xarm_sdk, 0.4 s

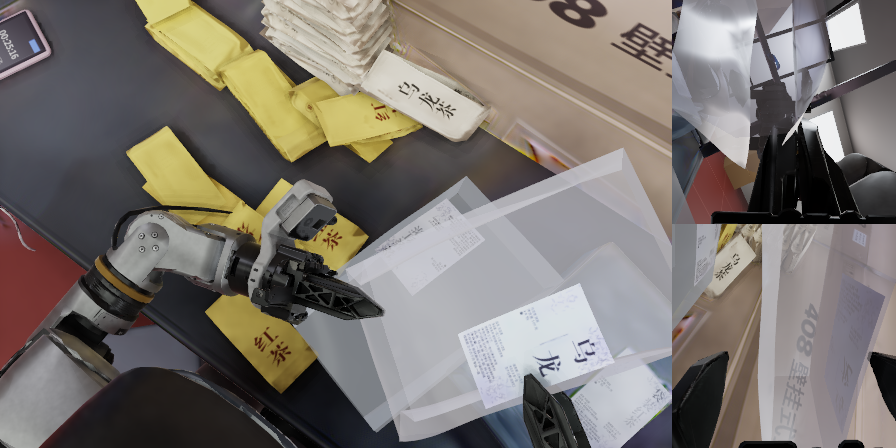R 211 -131 184, 60 79 -5, -29 28 92, 82. L 186 13 166, 23 -92 33, -32 24 91, 2. Camera 103 -12 697, 23 17 -96, 59 -81 0
right.set_servo_cartesian([210.8, -130.6, 183.9, 93.0, 23.4, 143.9])
right.set_gripper_position(850)
left.set_servo_cartesian([185.8, 12.6, 166.1, 70.3, -13.7, 19.1])
left.set_gripper_position(19)

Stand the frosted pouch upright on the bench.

right.set_servo_cartesian([222.6, -110.1, 183.8, 93.0, 22.6, 143.9])
right.set_gripper_position(662)
left.set_servo_cartesian([185.9, 12.6, 166.3, 70.4, -13.8, 19.0])
left.set_gripper_position(0)
